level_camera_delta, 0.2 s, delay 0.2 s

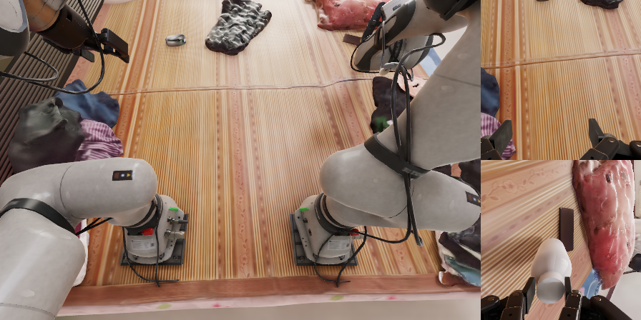R 595 501 798, 31 64 70, 27 -77 58, 38. L -339 332 441, 1 89 45, 100 0 -4, 89. Camera 712, 0 91 41, 100 0 0

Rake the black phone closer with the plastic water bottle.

R509485508503500498462
